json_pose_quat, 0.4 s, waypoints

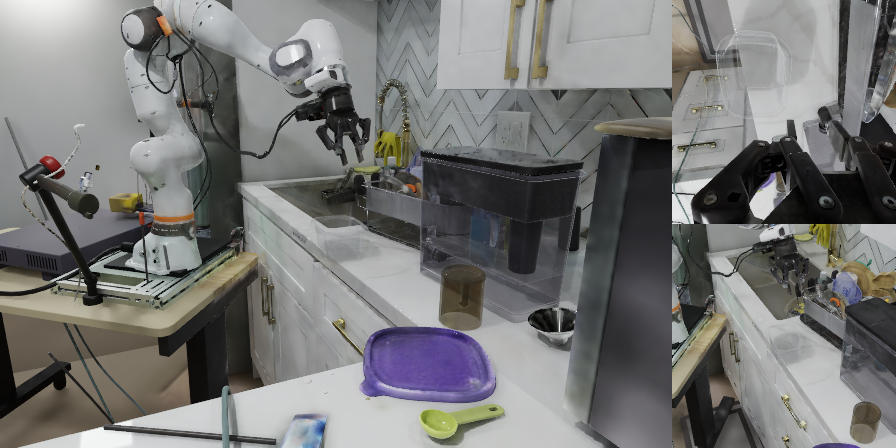R 560 -104 213, 32 -28 -90, 81 57 11, 37. Camera 806 -1202 368, -24 93 -27, 97 25 0
{"arm": {"position": [0.560, -0.104, 0.213], "rotation": [0.214, 0.461, 0.860, -0.049], "gripper": 0.037}}

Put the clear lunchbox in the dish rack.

{"arm": {"position": [0.481, -0.181, 0.109], "rotation": [0.192, 0.487, 0.851, -0.039]}}
